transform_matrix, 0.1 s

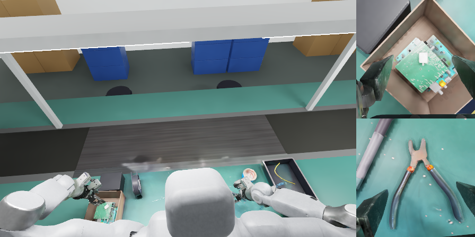R 288 -307 56, 33 18 -93, 49 -87 0, 87. L 291 472 189, 19 -22 -96, -76 -65 0, 72. Camera -124 46 1228, 68 -3 -73, -7 -100 -2
right matrix: 0.807 0.491 0.327 0.288 0.456 -0.871 0.180 -0.307 0.374 0.004 -0.927 0.056; gripper: 0.087
left matrix: 0.622 -0.759 0.192 0.291 -0.726 -0.651 -0.222 0.472 0.293 -0.002 -0.956 0.189; gripper: 0.072

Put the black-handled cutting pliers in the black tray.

right matrix: 0.806 0.492 0.329 0.289 0.457 -0.871 0.181 -0.307 0.375 0.005 -0.927 0.057; gripper: 0.088
left matrix: 0.618 -0.752 0.228 0.293 -0.708 -0.659 -0.255 0.475 0.342 -0.003 -0.940 0.200; gripper: 0.088
